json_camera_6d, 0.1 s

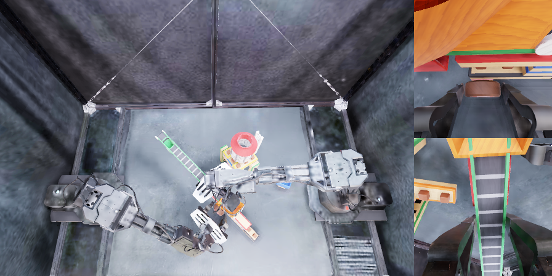R 2 165 924, -14 24 96, -70 66 -27, 31. L 44 283 994, 32 -29 90, 69 72 -2, 55. Camera 1056, -2 -40 -92
{"right": {"position": [0.002, 0.165, 0.924], "rotation": [0.700, 0.711, -0.072, -0.700, 0.662, -0.269], "gripper": 0.031}, "left": {"position": [0.044, 0.283, 0.994], "rotation": [0.649, -0.628, -0.430, 0.689, 0.724, -0.018], "gripper": 0.055}}

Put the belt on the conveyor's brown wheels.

{"right": {"position": [0.002, 0.165, 0.924], "rotation": [0.701, 0.710, -0.072, -0.699, 0.663, -0.268], "gripper": 0.000}, "left": {"position": [0.043, 0.283, 0.997], "rotation": [0.651, -0.627, -0.427, 0.689, 0.725, -0.014], "gripper": 0.055}}
